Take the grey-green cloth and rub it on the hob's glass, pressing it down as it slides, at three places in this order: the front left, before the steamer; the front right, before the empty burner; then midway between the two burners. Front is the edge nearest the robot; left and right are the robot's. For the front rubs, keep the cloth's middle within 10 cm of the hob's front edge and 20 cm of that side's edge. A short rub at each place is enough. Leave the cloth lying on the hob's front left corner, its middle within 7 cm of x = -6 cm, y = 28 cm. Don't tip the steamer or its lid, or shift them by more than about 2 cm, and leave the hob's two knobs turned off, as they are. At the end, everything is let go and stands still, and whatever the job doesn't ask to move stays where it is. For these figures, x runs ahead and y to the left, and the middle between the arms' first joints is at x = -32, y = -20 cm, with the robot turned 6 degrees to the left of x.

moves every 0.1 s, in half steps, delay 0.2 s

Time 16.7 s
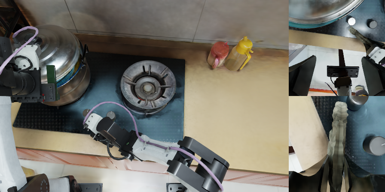C564 R454720313433562542547492588025 L426648325500588548600500500087

R389442546528496522490
R375448547528494522490
R395448542528496520490
R399450541526498520490
R397454542525500518490
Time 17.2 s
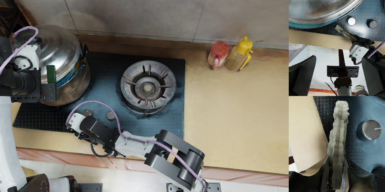C564 R438720316430559540542489590025 L426648325500588548600500500087

R381460543523498518490
R402460537521500517490
R408466537521502517490
R408472537519502515490
R401476539519502513490
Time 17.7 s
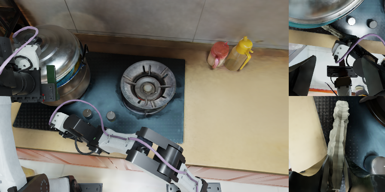C564 R422721320426555540538486591025 L426648325500588548600500500087

R404484537517502511490
R414496536515504509490
R426522529512506503490
R437548523508506495490
R459552513506506494490
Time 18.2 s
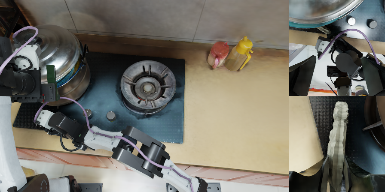C564 R405721325423549541538484591025 L426648325500588548600500500087

R460564505503506488490
R454580501501506484490
R440578500499506484490
R440578496497504484490
R493578486495502482490
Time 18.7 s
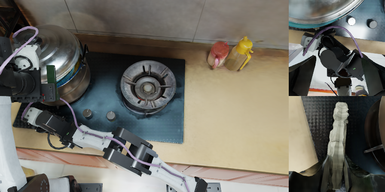C564 R392721329424546545541481589025 L426648325500588548600500500087

R541580479495502482490
R576578474495502482490
R596576473493502480490
R605574476492502476490
R605572480492502476490
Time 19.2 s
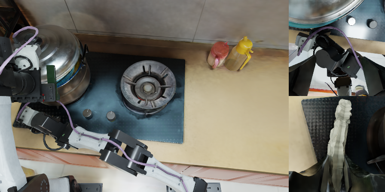C564 R393722328422543546542480589025 L426648325500588548600500500087

R559572490492502476490
R516570501492502476490
R480570507492504476490
R459570509494504478490
R452574507497504482490
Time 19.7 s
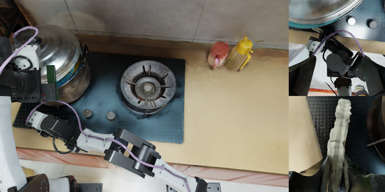C564 R397722326423546544540481590025 L426648325500588548600500500087

R454574503497504482490
R497574492495504482490
R543574485495504482490
R577574478495502484490
R597570477495504480490
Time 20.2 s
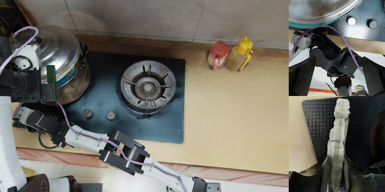C564 R388722330423545545541480589025 L426648325500588548600500500087

R593556483495502480490
R585540490495502484490
R560506502497500488490
R539472511499502492490
R545452509502502494490
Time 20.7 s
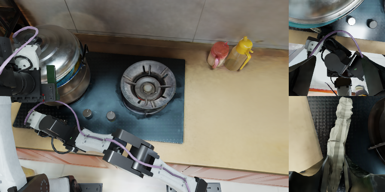C564 R399722325422544543539482590025 L426648325500588548600500500087

R558432502504504494490
R550434504506504498490
R525436514508504503490
R499436520511504511490
R494436523513504513490
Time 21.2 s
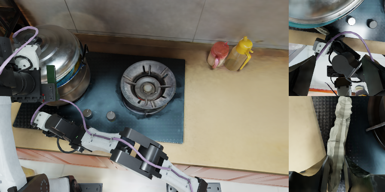C564 R408722322426553541537482591025 L426648325500588548600500500087

R494436523513504513490
R494436523513504513490
R493438521511504513490
R489442519511504513490
R489454515509502511490
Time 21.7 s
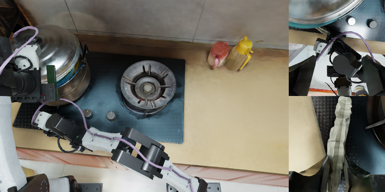C564 R409720323426553541537482591025 L426648325500588548600500500087

R489472511507502510490
R491486509505502508490
R492490507502502506490
R494494504
R496498502
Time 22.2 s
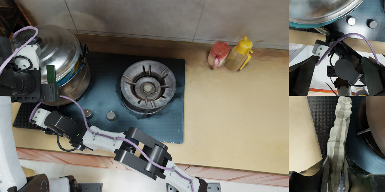C564 R408715325424548543539480590025 L426648325500588548600500500087

hold
hold
hold
hold
hold
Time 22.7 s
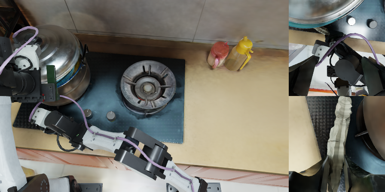C564 R407714325423547544539480590025 L426648325500588548600500500087

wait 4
R516502497
R532500494
R561500488496502500490
R581490482
R581476482496500504490
R575468483497500508490
R575470481495498508490
R580482474492498507490
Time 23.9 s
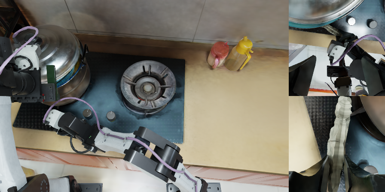C564 R423715324426550546542480589025 L426648325500588548600500500087

R558490476492496507490
R559490478492496507490
R562490475492496507490
R580492472490496505490
R561488478492496505490
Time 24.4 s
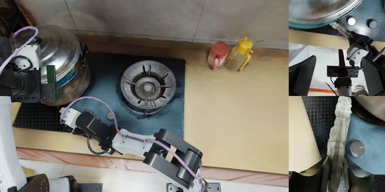C564 R438712322426550546543483588025 L426648325500588548600500500087

R559486478492496505490
R564492475490496505490
R584500472488496501490
R564502475490496501490
R564506473488494501490
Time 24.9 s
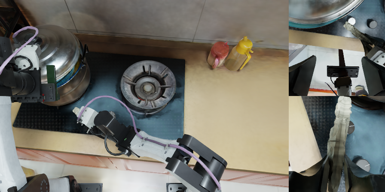C564 R453708321426549547546486588025 L426648325500588548600500500087

R572518467486492497490
R592524465484492495490
R570520469486492495490
R570524465486490495490
R575532460483490493490
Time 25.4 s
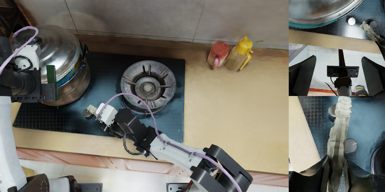C564 R467704321426546548550490586025 L426648325500588548600500500087

R593540459481490491490
R571536461483490491490
R565542461483488493490
R569554459481486493490
R585562460480488495490
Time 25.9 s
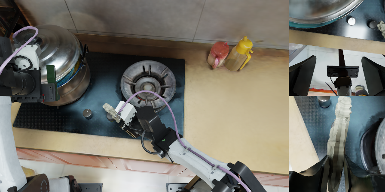C564 R480704321425546548551493586025 L426648325500588548600500500087

R563550459482488495490
R553552458484484497490
R553558458484484499490
R563566459482486499490
R559564458484486499490
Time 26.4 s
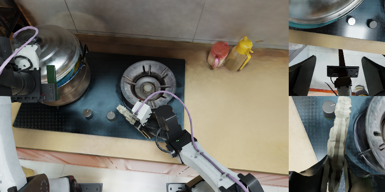C564 R496710321427549547553497585025 L426648325500588548600500500087

R549558456486482501490
R550566448486482499490
R554574442484482497490
R542574439484482497490
R545570435482480497490
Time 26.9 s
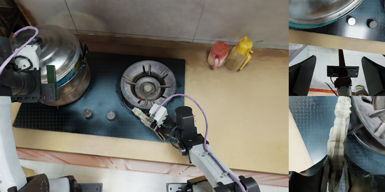C564 R511718321429550549555497584025 L426648325500588548600500500087

R551564432480480497490
R541552435480482499490
R537544433478482502490
R543542431474484502490
R509542437472488502490
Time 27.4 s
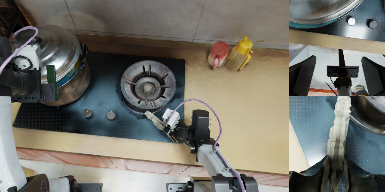C564 R523722319429551548552492585025 L426648325500588548600500500087

R464540440472488502490
R428540443472490502490
R414540444468494504490
R418542446466500506490
R422542451466504506490
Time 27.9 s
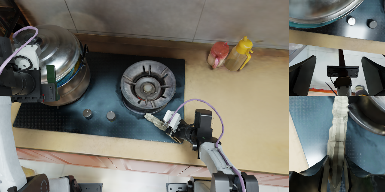C564 R519722319427552545546489588025 L426648325500588548600500500087

R472542452468506506490
R523542452470506504490
R561542449472504502490
R568542443474500500490
R563540433474492500490
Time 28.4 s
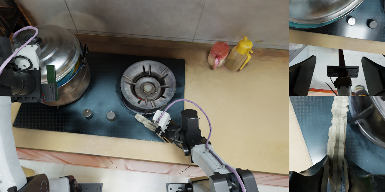C564 R516723320427551546550494586025 L426648325500588548600500500087

R561538431474490500490
R513536437474488500490
R461538439472488502490
R422538442470488504490
R410538442468492506490
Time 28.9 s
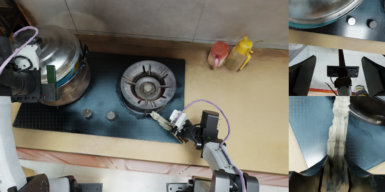C564 R527723320429552548551490585025 L426648325500588548600500500087

R416530450469500510490
R423520457471504510490
R439492466475504512490
R458464477479504514490
R463434483485506511490
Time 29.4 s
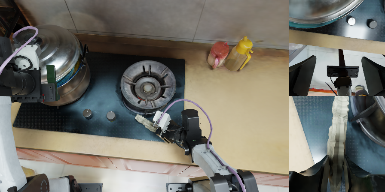C564 R510722317425552541546495589025 L426648325500588548600500500087

R455414483484502507490
R464446475482500503490
R486492469476500500490
R501530464472502496490
R502534466474500496490
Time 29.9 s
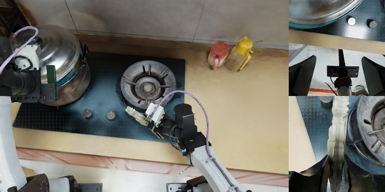C564 R503706320423546545548494588025 L426648325500588548600500500087

R500528470478498498490
R498524472482498499490
R496520476484498499490
R495514482488496499490
R497512488492496501490
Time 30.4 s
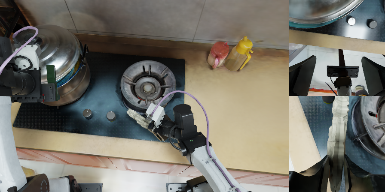C564 R504709316425550542549500587025 L426648325500588548600500500087

R498506494
R498498498
R498496500
R498496500
hold
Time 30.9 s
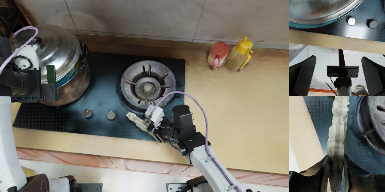C564 R504711314424552539548504588025 L426648325500588548600500500087

hold
hold
hold
hold
hold
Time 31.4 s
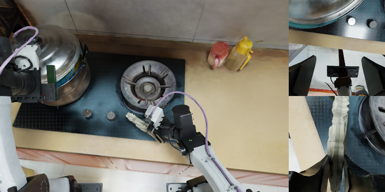C564 R503710314424552538547504588025 L426648325500588548600500500087

R486496505502506500490
R473494510502512498490
R447488520502524498490
R434484533502538498490
R441480544504544500490
R440470558508552501490
R437464567510556503490
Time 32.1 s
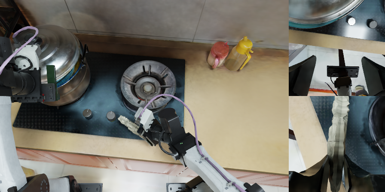C564 R492712311427556539550506586025 L426648325500588548600500500087

R432462563510556503490
R433462567510560505490
R435464573511564507490
R449468568511558507490
R453474574511560509490
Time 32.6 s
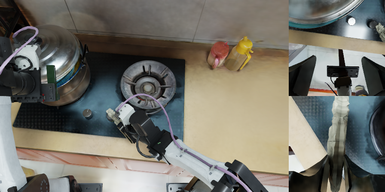C564 R478709317439558554569504573025 L426648325500588548600500500087

R453476578509564509490
R465480567509554509490
R463482565509554509490
R467488567507558508490
R474492554504548504490
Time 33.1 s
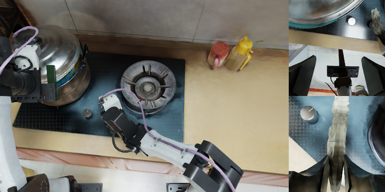C564 R467707327454556569585505552025 L426648325500588548600500500087

R476500556502552504490
R480506560502556502490
R484506551502548500490
R494516557502544498490
R507522566502542496490
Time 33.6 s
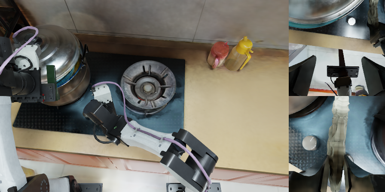C564 R455706338469554579595511530025 L426648325500588548600500500087

R503524574504540496490
R512536579504538496490
R522546583504538494490
R525540570504532494490
R526548554504526494490
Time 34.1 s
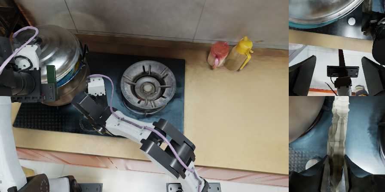C564 R451711349481554582598512515025 L426648325500588548600500500087

R525554540504520494490
R527570540502516494490
R525578546500514496490
R523560542502512500490
R524554556498510500490
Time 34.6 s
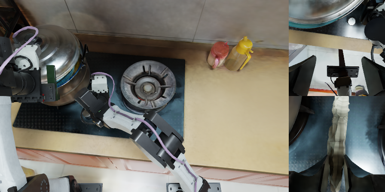C564 R454723356488557581599509508025 L426648325500588548600500500087

R531568568494510496490
R536566582494508494490
R544568583491508491490
R542568531491506485490
R539568481491506483490
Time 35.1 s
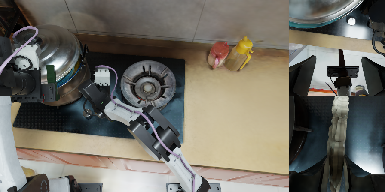C564 R452723368485555582598518506025 L426648325500588548600500500087

R536568437491506481490
R536566415490506479490
R535564399486506477490
R532564385484504475490
R533564427482502477490
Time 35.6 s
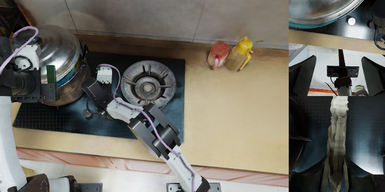C564 R452723367486551585598520505025 L426648325500588548600500500087

R536562473482502477490
R541562513482502479490
R541562535482502479490
R542564553485502481490
R547566563487504481490
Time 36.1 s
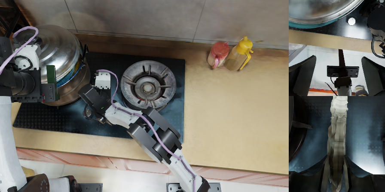C564 R452723364486553583598518505025 L426648325500588548600500500087

R545566517488504479490
R544566471488504477490
R539566431488504477490
R540566411488506477490
R535550403488506475490
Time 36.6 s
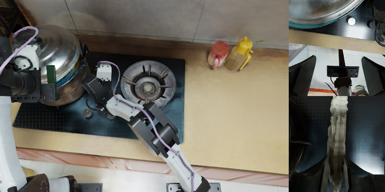C564 R452723371484552584598521506025 L426648325500588548600500500087

R527536402490506475490
R523504428494504476490
R520472450497506480490
R525430462497506482490
R528390468501508486490
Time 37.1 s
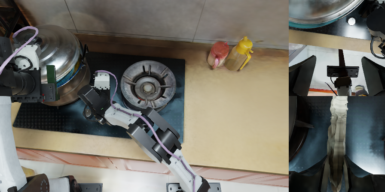C564 R451723360486553584599515507025 L426648325500588548600500500087

R523394482505510492490
R518410495510510497490
R520444501508512497490
R524472500506512494490
R522474502506512496490
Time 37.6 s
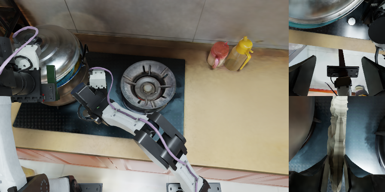C564 R452712356487555582599512508025 L426648325500588548600500500087

R517470507508512497490
R513468507510510499490
R509468507508508499490
R504474504506504502490
R500484502
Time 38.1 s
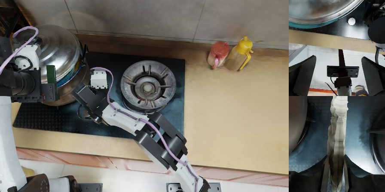C564 R455711356492555583600509504025 L426648325500588548600500500087

R500496500
R498504498
R498506498
R498506498
R498506500
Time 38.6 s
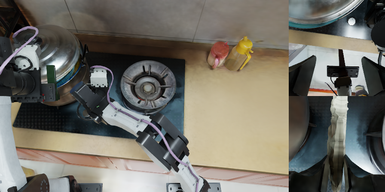C564 R455708356492553584599510503025 L426648325500588548600500500087

R500506500
R500506500
R500506500
R500506500
R498506500
R499504484500496498490
R498504466500492496490
R496502438502484494490
R494494418504480494490
R492484418506478496490
R490478422508476495490
R493480424510476495490
R495488426508476493490
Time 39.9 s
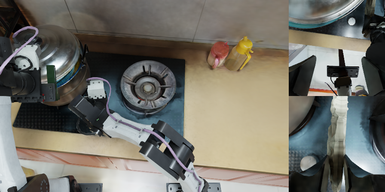C564 R454709341485554583599505515025 L426648325500588548600500500087

R491492428509470491490
R487494435511464489490
R484498447511458489490
R475500458511452489490
R469500466511448489490
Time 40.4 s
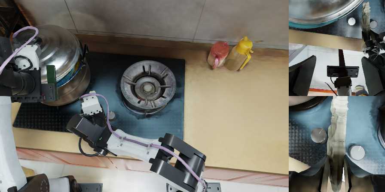C564 R452707326472553580594498534025 L426648325500588548600500500087

R467500466513444489490
R461500465513442491490
R455500465513442491490
R436500475517442491490
R423504484519444489490
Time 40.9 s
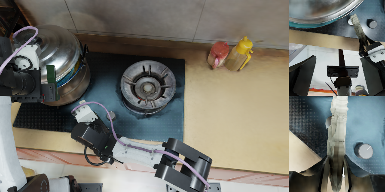C564 R448709320454553571579489560025 L426648325500588548600500500087

R407514495523446486490
R394526506523450484490
R408526509521460488490
R409522511521462488490
R405520513523462490490
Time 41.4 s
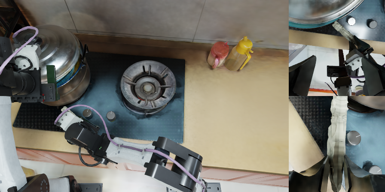C564 R434710320439550561558476578025 L426648325500588548600500500087

R407516513522466492490
R407522513521468490490
R407524515521470488490
R401526519523472488490
R403532519523474486490
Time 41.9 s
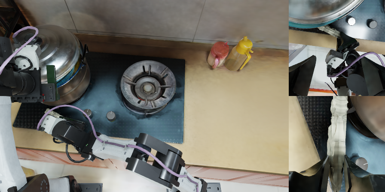C564 R419710324432546557543463582025 L426648325500588548600500500087

R407540519523474484490
R409546519523476480490
R439546510517480483490
R446552508515482481490
R450556506513482481490
